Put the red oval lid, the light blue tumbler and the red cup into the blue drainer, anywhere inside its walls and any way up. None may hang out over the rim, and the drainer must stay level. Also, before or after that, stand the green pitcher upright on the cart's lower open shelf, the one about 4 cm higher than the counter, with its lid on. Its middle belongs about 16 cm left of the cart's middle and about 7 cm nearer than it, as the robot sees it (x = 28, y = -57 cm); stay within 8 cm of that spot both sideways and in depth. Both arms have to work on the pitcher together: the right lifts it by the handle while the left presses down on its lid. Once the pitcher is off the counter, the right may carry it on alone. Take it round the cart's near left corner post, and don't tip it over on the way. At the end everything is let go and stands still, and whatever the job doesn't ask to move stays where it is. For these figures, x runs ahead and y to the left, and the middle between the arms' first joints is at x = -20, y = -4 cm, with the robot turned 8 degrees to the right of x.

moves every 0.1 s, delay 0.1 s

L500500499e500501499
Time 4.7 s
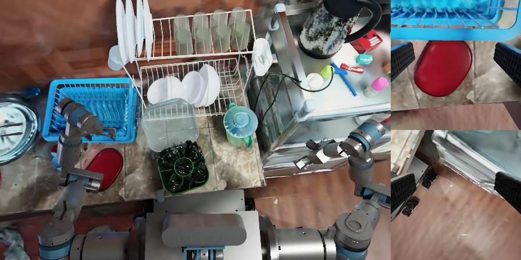C570 R607782325498598521578489562092e649756287 L404789344501600504600499502092e386760296

L500501498500503498500e500502498
L499503496499505495500e501505495
L498504493499507493500e502507493
L498505491499508491500e503509491
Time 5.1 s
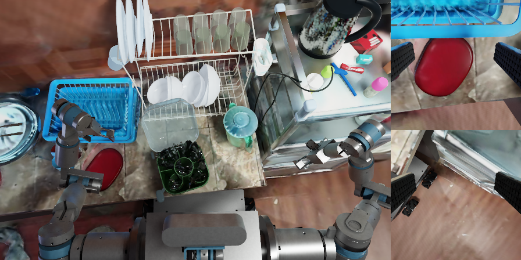C570 R607782325498598521578489562092e649756287 L402790342506600503600495497092e386761295

L498507489499509489500e503510489
L497508486500510488500e504511487
L497508484502511487500e505512486
L497508484503511487500e505512485
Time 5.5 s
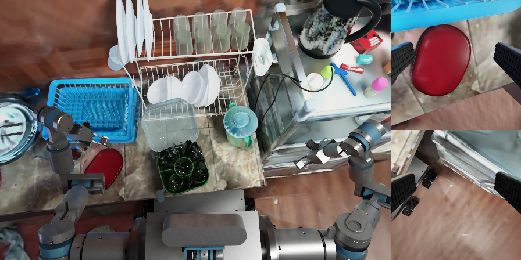C570 R607782325498598521578489562092e649756287 L401793336522598501596479482092e388766290

L497508483504510487500e506512485
L497508483505510487500e507512485
L498509483506509488500e507511485
L498508483507508489500e507511485
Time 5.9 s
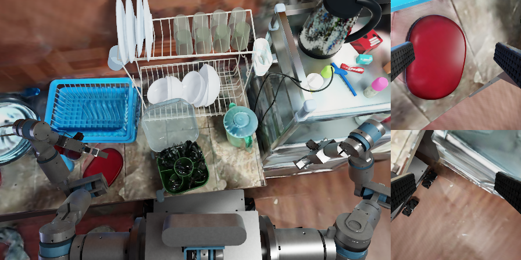C570 R607782325498598521578489562092e649756287 L399797329540592502586463466092e390771284

L498507484507507490500e507509486
L499506487507505492500e506508489
L500504489506504494500e506506490
L500503492505503495500e504504493
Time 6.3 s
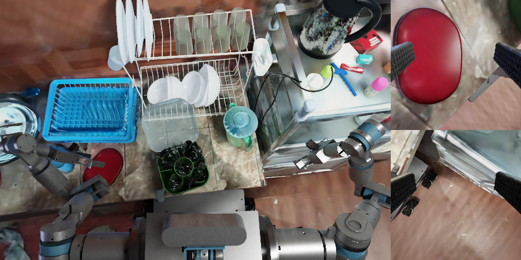C570 R607782325498598521578489562092e649756287 L398800322552585507577457454092e393774278

L500501497504502497500e502502496
Le501501499
hold
hold
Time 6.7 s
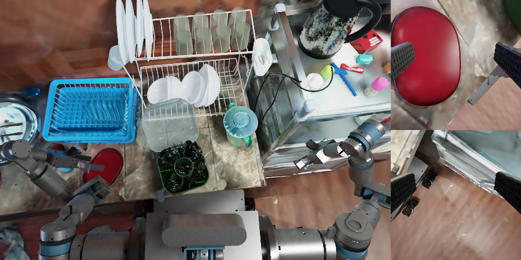C570 R607782325498598521578489562092e649756287 L398800320555583509575456450092e394775276

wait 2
L502501502501501499500e501501498
L508505504505502497500e506505493
L516509507510502494500e513510486
L522512509513502491500e518513479
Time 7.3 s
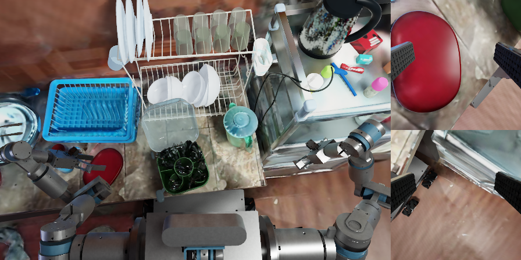C570 R607782325498598521578489562092e649756287 L401802321558581512572456446092e396777274

L523513511517502490500e522514474
L522514512520501491500e526514469
L518514511521498492500e529513465
L511514509521495494500e530511462
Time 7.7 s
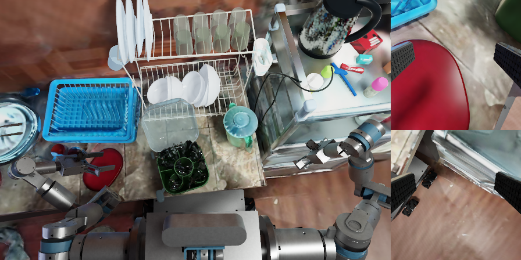C570 R607782325498598521578489562092e649756287 L409807326568567531565465433092e406782263

L502514506520492497500e531508462
L494514502518490499500e530505462
L488514498516489502500e528502465
L484513494513489504500e526500469
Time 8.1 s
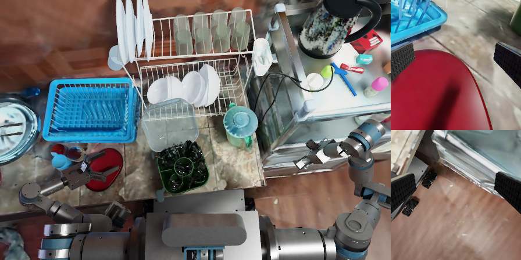C570 R607782325498598521578489562092e649756287 L409813328564552556572484433092e419786248

L483511492510491505500e521498474
L485509492507493504500e515498481
L490506495503495502500e509498489
L496502499e504499495
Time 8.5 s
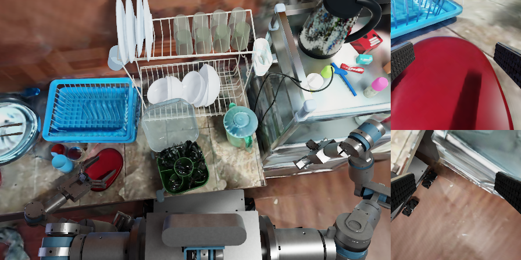C570 R607782325498598521578489562092e649756287 L403817325553548570580498441092e427785239

hold
hold
hold
hold
L500501500501500500468
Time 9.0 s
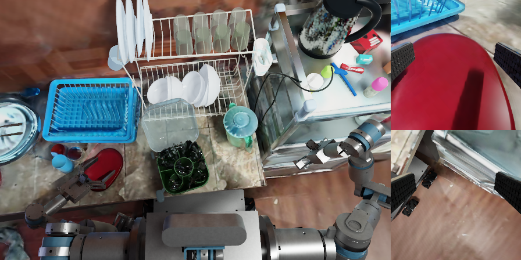C570 R607782325498598521578489562092e649756287 L402818325552548571581498442092e427785238

L499503501500500500468
L500505501500500500478
L500507500
L500507500
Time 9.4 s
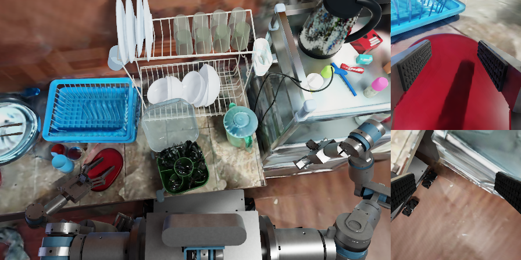C570 R607782325498598521578489562092e649756287 L402818326552547571581499441058e428785237

L500505500
L501503494
L501502488
L501501486
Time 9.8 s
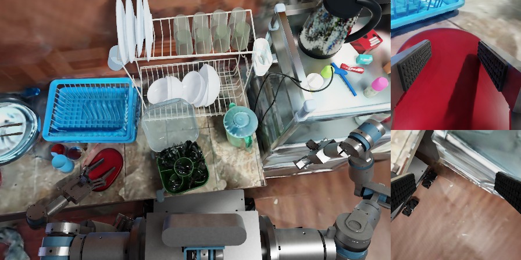C570 R607782325498598521578489562092e649756287 L402820324552547571581499441058e428785236

L501501486
L501501487
L501501486
L501501486
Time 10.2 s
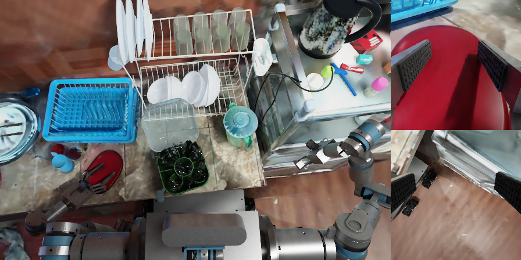C570 R607782325498598521578489562092e649756287 L403820319552547571581499441059e429785233

L501501486
L501501486
L502500486
L502500487
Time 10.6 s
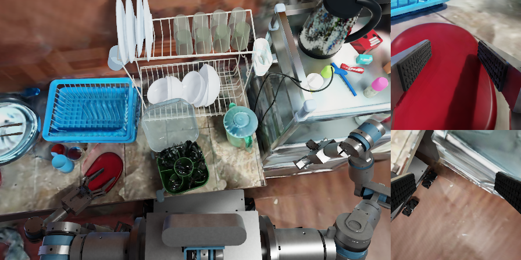C570 R607782325498598521578489562092e649756287 L404820313552547571581499441059e430784230

L501501486e505499499
L501501486e504499500
L501500487
L501500486
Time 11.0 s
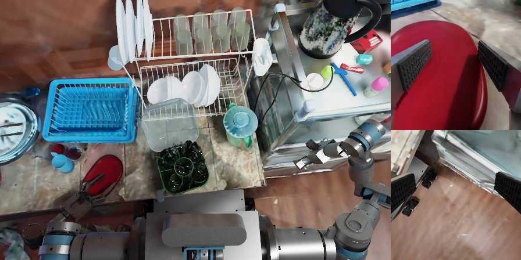C570 R607782325498598521578489562092e649756287 L404820307552547571581500441059e432783228

L501500486
L501501486
L501501486
L501500486e504499501
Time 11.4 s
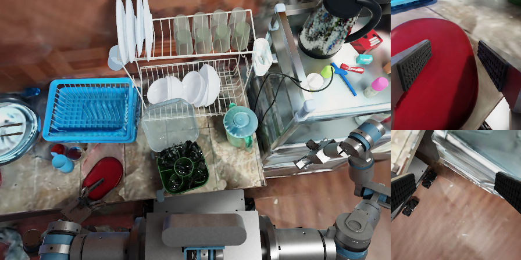C570 R607782325498598521578489562092e649756287 L405820301552547571581499441059e433783225

L501500487e504499503
L501500493
L501500493
L501500491
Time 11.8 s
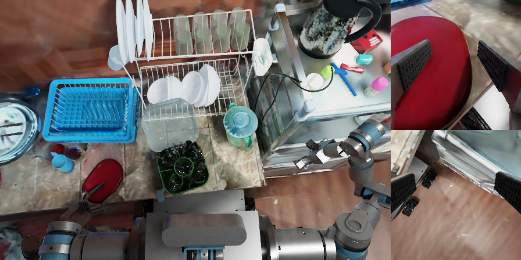C570 R607782325498598521578489562092e649756287 L405820297552547571581499441059e434782225

L501501491
L500496496e502501508
L500490499e501502513
L500487501
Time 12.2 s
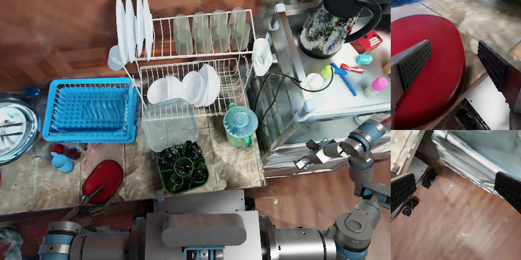C570 R607782325498598521578489562092e649756287 L406820294552547571581499441059e435782225

L500486500
L500492500
L500492500e499502513
L500488500e498502516
